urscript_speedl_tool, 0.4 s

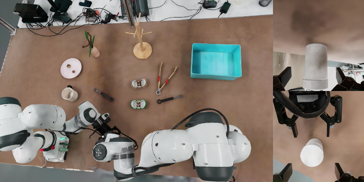R -261 1096 -59, -1 100 -1, 79 1 61, 87. L -301 1179 -23, 53 49 -69, 79 0 61, 89. Camera 1247, -13 95 28, 99 14 0

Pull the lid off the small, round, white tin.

speedl(in_tool([-0.001, -0.004, 0.024, 0.00, -0.01, -0.01]), a=5) # right
rq_move(6) # right
speedl(in_tool([-0.004, -0.002, 0.000, 0.00, -0.01, 0.00]), a=5) # left
rq_move(0) # left
